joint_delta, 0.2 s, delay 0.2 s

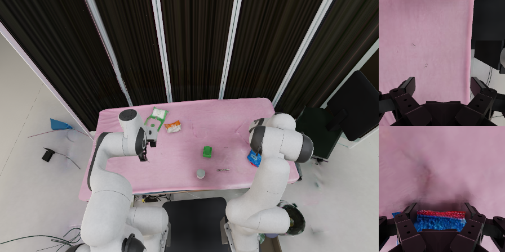R joints -14 27 -12 -126 9 151 -50, 488 -498 20, -3 0 -100, -46 -89 2, 70. L joints 1 -41 -1 -153 -1 112 44, 334 247 309, 1 -1 -100, -100 -2 -1, 85. Camera -132 21 1235, 55 -1 -83, -4 -100 -2

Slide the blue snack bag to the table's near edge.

R519411478342529582593500
